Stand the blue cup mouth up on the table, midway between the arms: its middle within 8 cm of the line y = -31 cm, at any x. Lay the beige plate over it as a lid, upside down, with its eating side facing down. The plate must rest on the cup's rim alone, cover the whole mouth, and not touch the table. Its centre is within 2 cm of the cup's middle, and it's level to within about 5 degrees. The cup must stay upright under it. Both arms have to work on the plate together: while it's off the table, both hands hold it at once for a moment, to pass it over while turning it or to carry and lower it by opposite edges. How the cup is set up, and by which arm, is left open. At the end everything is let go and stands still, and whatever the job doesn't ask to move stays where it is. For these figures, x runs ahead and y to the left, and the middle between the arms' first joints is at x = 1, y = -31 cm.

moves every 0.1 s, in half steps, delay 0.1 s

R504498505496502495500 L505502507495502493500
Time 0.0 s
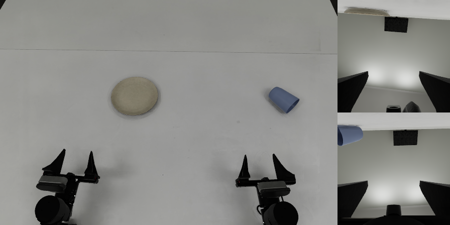C559 R571687324495492600400498495088 L428685327510493599401506510088

R509496512493502492500 L508502514489502487500
R524488532481504480500 L519500531482504471490
R534480549472504468500 L526494544475504459490
R548474570463502459500 L535494561468502447487
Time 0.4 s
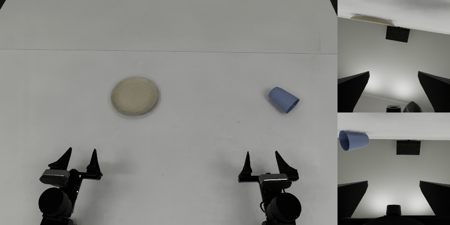C559 R576687329499508600400507499088 L432689332514508599403522512079

R557476582456500455500 L542498569463498440491
R568482595448494455500 L547504579454492435487
R575492604438488456500 L549510585447488431490
R573506598436482462500 L551516586444482432486
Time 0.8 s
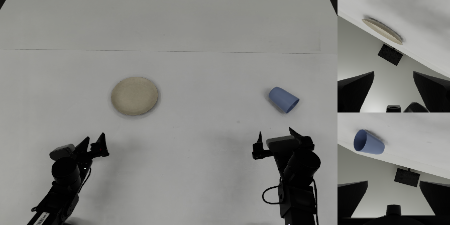C559 R588682346505536593405529493088 L440690344518528594416554499065

R569518589437478469500 L553522582440478435490
R565530585440474476500 L553522578439474441487
R563536584440472480500 L550524574438470447491
R555536570446474486500 L547526568443466454487
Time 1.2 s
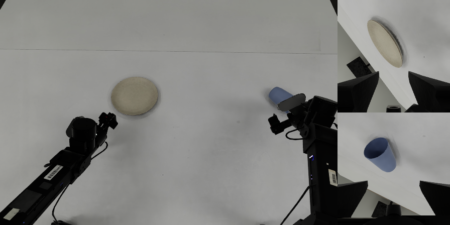C559 R604685368503572569415538464088 L452694363522558578449575458047

R547532556453476490500 L544528561445464460491
R538528542460478494500 L531524543457470471494
R532528534465478497500 L519520527469478482500
R518526517473484499500 L508512514482488492500
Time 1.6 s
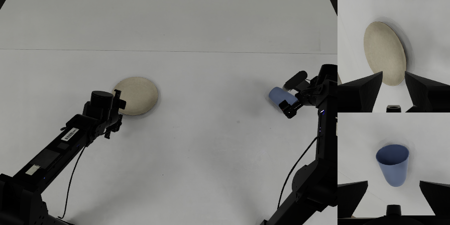C559 R613688379500585552422533447088 L458697372522573565472568433038

R509522505481490501500 L503508506492494498500
R500514500490494501500 L499504502
R498510499495498502500 L498502503
R498508499 L498502503
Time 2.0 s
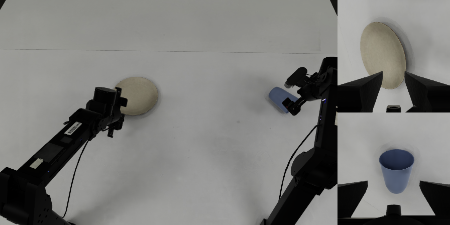C559 R615691381498590544425528440088 L459698372521576562476566428037

R499508502 L498502503
R497508501 L498502503
R497510501
R497508501
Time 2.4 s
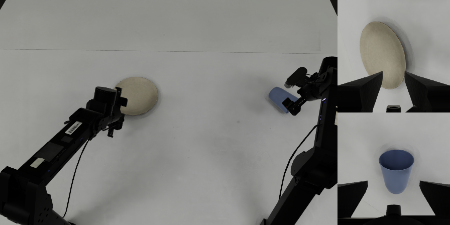C559 R615691380498590543425527439088 L459698373521576562476565428037

R497506501
hold
hold
hold
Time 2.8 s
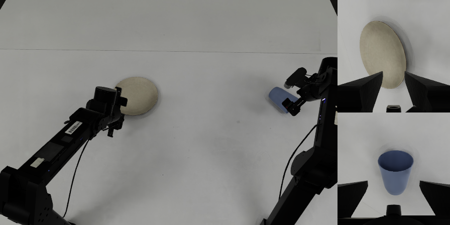C559 R615692380497590543425527439088 L459698373521576562476565428037

R499508506 L499508502
R499518511 L501516503
R497540521 L501534507
R496556532 L500546512
R497558535 L502546517
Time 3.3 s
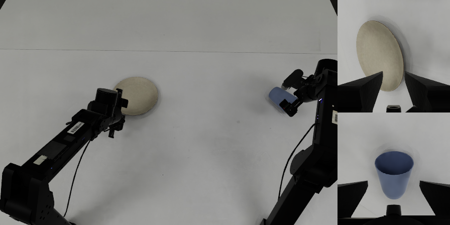C559 R614697383497591542426526438088 L459703373520576561476565428037

R499550531 L502536522
R502534524503500499500 L504520525
R503524520 L506512526
R503514511 L507502525
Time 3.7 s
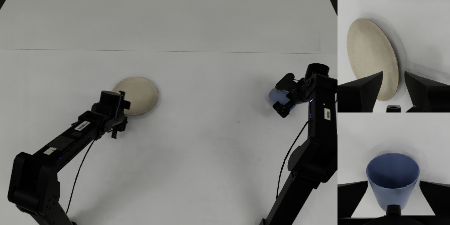C559 R613707387496591542426525438088 L460710377520577561476564427037

R501504507 L506500522
R500500504501500498460 L503502511501500498492
R501500503501500498460 L499508502500500500492
R503498504501500498460 L498508495501500498483
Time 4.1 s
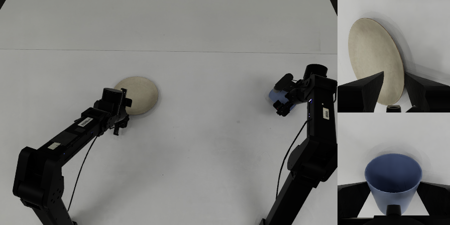C559 R613708388496591542426526437070 L461710380520576561476565427032

R503498502500502500460 L496510491501500498486
R503486495500502500460 L497506494501500498476
R502474488500500500460 L497502496501500498482
R502446476 L499500497501500498492
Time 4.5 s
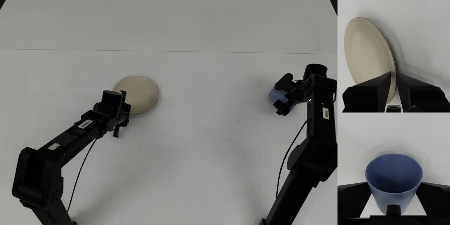C559 R613708388496591541426525437067 L460711379520576562477565428008

R502420467 L499508493497502501493
R480424470504488489490 L498504495497502501494
R457440478503474479490 L498498495500502500494
R422466495503456463490 L499482497503500499494
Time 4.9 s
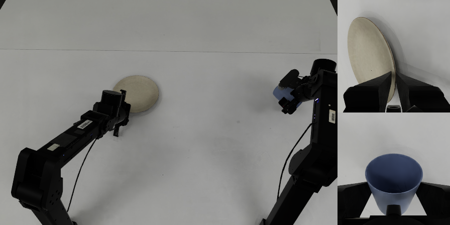C559 R610694383499591542432531433067 L460711379521575563477566429007

R400482506502444451490 L500468500506500497494
R395488515507442447490 L502450501512500495494
R402486516509444448490 L502436501516500495495
R402484519511444444490 L500420500523500492495
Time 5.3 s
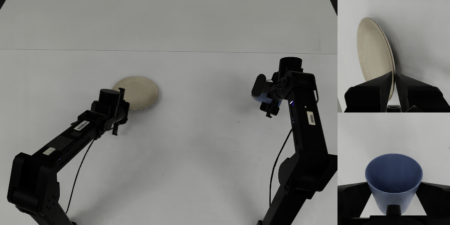C559 R591694383509589544467544417067 L460705379521572566478569431005

R395482519510442441490 L500408500528500491496
R387482522511442440490 L491404491531502494496
R385480521512442438490 L481410480529502498496
R385480521515444437490 L462420461525500505496
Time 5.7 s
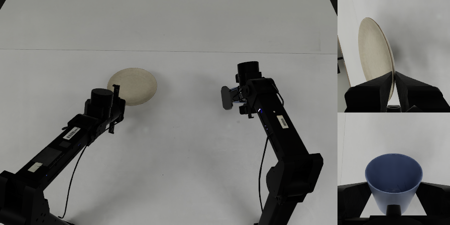C559 R568693386521582554519550416067 L459692376524563574479578440005

R384478520515446437490 L448426446525500509496
R383478521515450437490 L440430435524500514496
R380482522513452436490 L440434432523502515496
R384484520512456438490 L445436435522502514496
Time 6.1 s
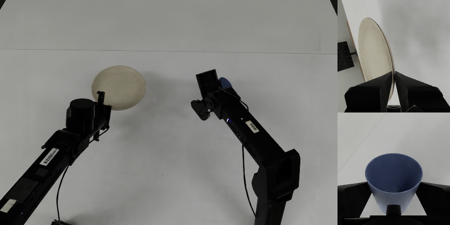C559 R543691390528567569565539435067 L449681364520555581475583450005

R388480520514460442490 L446440437522502514496
R393478520515466444490 L464452454517502510496
R393480518517470445490 L478464469514504508496
R422484512512478458490 L492476489510504503496
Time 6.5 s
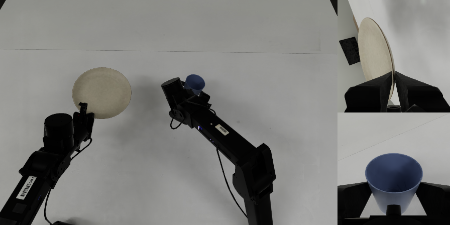C559 R517690393528549582592511462067 L439673352515549586467584457005

R449484508509486471490 L499482497509502500496
R484484507506496485490 L503480504510502499496
R502488505504502493490 L504478505510502499496
R505492503 L503474506510502499496
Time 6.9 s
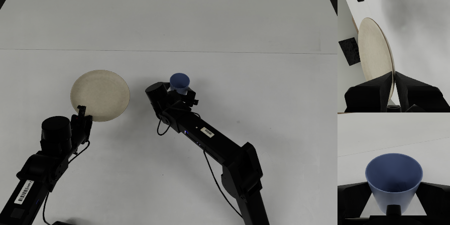C559 R510689394528544586595501469067 L438674351515550585466584457005

R506494501 L503474506510502499496
R504496500 L504478505508502498496
R504496500 L503484504505502498496
R503496502 L502492501
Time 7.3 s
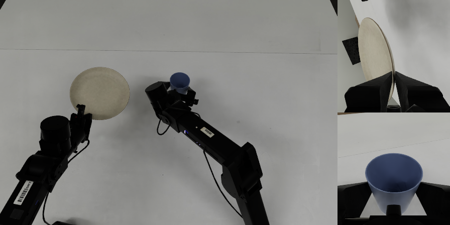C559 R510688394528543586595501468067 L438671351515547587466585459005

hold
hold
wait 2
R500510500
R500518500501500498490
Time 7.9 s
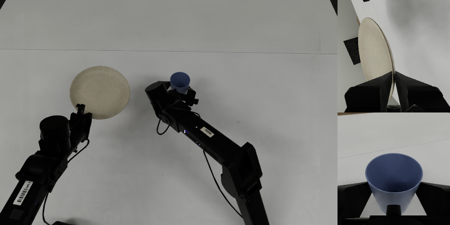C559 R510688394529543586595501468067 L438671351516547587466585460005

R499536502
R499548502503498499490
R499544502
R498534503
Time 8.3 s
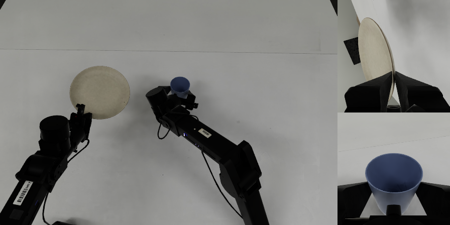C559 R511696394530542586595499468067 L438671352516547587466585460005

R498516503
R496508503
R499502502502500501521
R499502502502500501521
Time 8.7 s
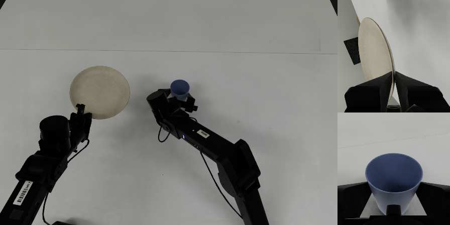C559 R511699394529542586595499468069 L438671352516547587466585460005

R497500496502500501517
R496498491
R488484473
R482468455
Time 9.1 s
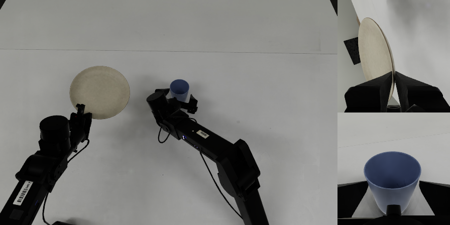C559 R510699393530541586595499468087 L438671351516547587466585460005

R480454438499500506500
R482450430499500511500
R498456437497502530500
R510462446495504550500
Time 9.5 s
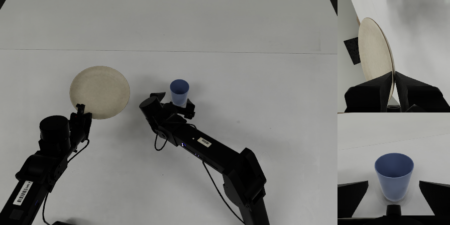C559 R507690380526544586595505469087 L438671352516547587466585460005

R520468456489506572494 L509498500503506504496
R524470461486508586494 L516494500505512507496
R526472462482508593493 L536486497513526514496
R522472460481508595500 L551482494518536521496
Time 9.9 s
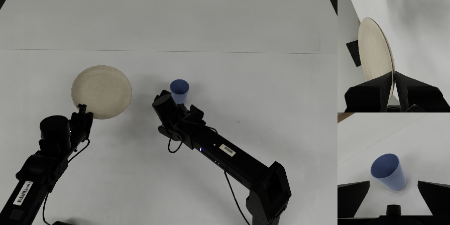C559 R512684374509556583584541463081 L440670352519545587462585464005

R522468457477510597494 L564480492522544526496
R521466454476512601500 L569480491525546530496
R521464454472510599494 L569480491528546532496
R517462457471508596500 L568480490529546530496
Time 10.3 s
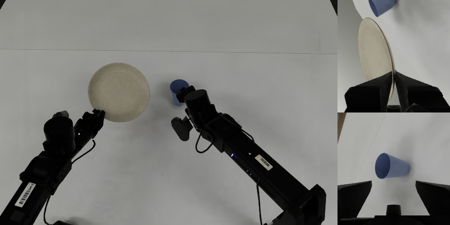C559 R519678367480563575544574450074 L452665350536537586442581489005

R516460456468506594494 L567480492532544529496
R516456456466504593500 L568480490534544528496
R516454454464502592494 L565480491535542527496
R517452450463500591500 L563480490535540524496
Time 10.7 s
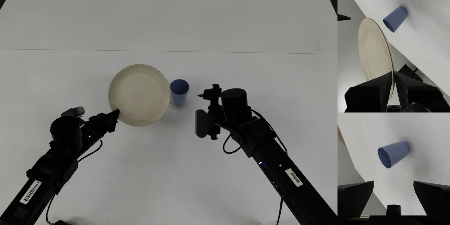C559 R525671360450556566496574433066 L464661349553528580430567523005

R518448448458494587494 L563480490536538525496
R520446447457490586500 L566476489539540524496
R523444442451484587494 L569474488543540522496
R525440439447478587500 L567472487546538521496
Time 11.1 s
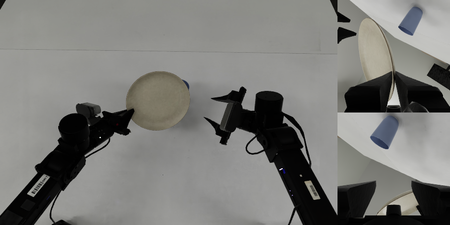C559 R531664352424538553463542417059 L475658347568520570430547554005

R525440439447472578494 L564474488544536520496
R527442439450470568500 L560476488543534517496
R520456452461474549500 L545484489533526511496
R512468463472478533500 L531490490523518508496
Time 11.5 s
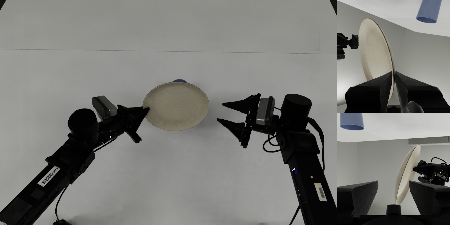C559 R538654342406509533466491406053 L487653345582511557442519579005

R505480475487486515500 L515494494511508504496
R502490485496492507500 L509500496
R499494490 L504504497
R498494492 L504504497
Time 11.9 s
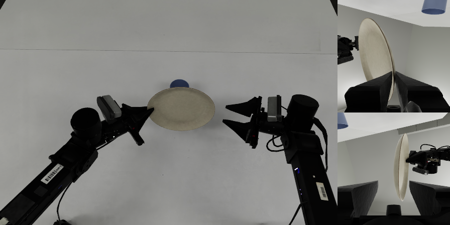C559 R539652341404505528471484406053 L489652345583509555444513582005

R498494492 L503504499
R498494492 L503504499
R498496492 L503504499
R498496495 L501502498
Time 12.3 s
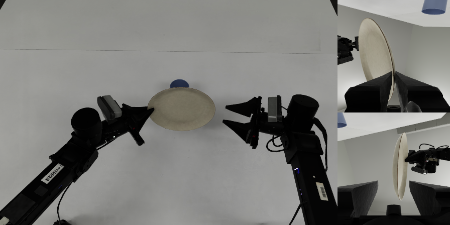C559 R539652340404504527472484405053 L489652345583509555445513582005

hold
hold
hold
hold
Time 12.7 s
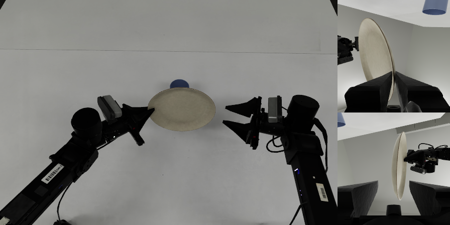C559 R539652340404504527473484405053 L489652345583509554445513582005

R492500502
R483500506
R461500512501502498495
R447498521501504498495
R440496521502504501494
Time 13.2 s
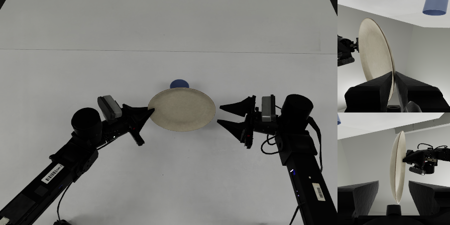C559 R533651340403504525474485404050 L489652345583509554445514582005

R441498524
R456498521
R472500517
R487498511500504500460
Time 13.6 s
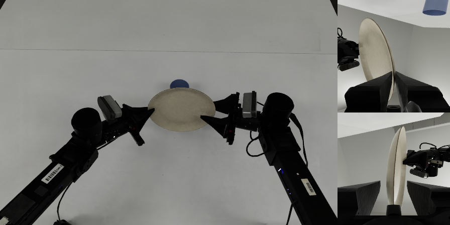C559 R523651343403503525475485404045 L489652345583509554445514582005

R495500509500504500460
R501500507500504500470
R499500502500500500490
R499500502500500500492
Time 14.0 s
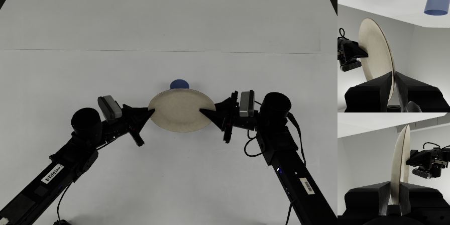C559 R522651344404503527473485405008 L490652344584509553446514583005

R499500502500500500492
R499500502500500500492
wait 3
L499502502500500500540
L502500501500500500540
L499504497497500501531
L497508494496500503511
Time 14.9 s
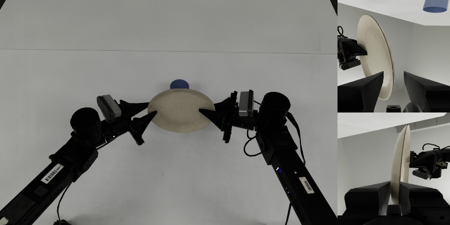C559 R521651344404503527473485405008 L489651345583508555445513582039

L476508482
L457510471
R499500506509504496492 L432522462495492504505
R499502511517510494492 L418532459497484505505
